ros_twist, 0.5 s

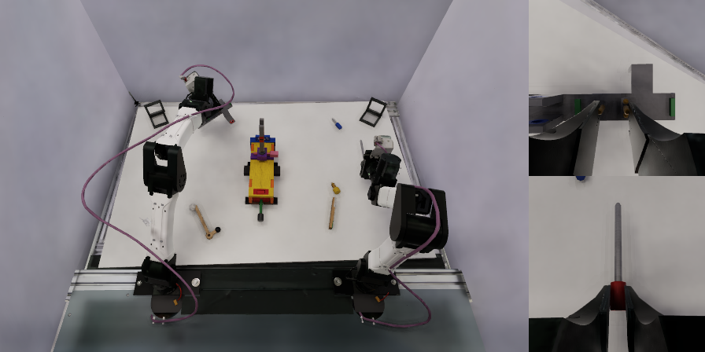R 406 -367 60, 91 -3 -41, -3 -100 0, 15. L 632 204 113, 79 10 -61, 39 -85 36, 32. Camera -184 -1 961, 51 1 -86, 0 -100 -1

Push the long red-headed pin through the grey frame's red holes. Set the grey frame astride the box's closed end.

right_twist: {linear: {x: -0.034, y: 0.057, z: 0.011}, angular: {x: 0.01, y: 0.00, z: 0.44}}
right_gripper: {position: 0.000}
left_twist: {linear: {x: -0.084, y: -0.035, z: 0.092}, angular: {x: 0.13, y: 0.09, z: -0.39}}
left_gripper: {position: 0.000}
